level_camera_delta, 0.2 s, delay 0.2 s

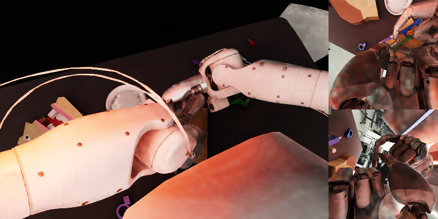R 4 604 180, -30 25 -92, 84 -39 -37, 21, tips -51 -78 196, -47 -106 196, -28 -77 96, -8 -81 89, 9 -88 81. L -1 617 153, -36 82 44, 93 37 8, 2, tips -46 87 188, -46 98 189, -29 79 95, -10 81 92, 9 87 82. Camera 801, 0 93 37, 100 0 0

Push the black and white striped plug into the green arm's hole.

R498502495500500500499t500499500i500501500m500500500 L500500500500500500498t500500500
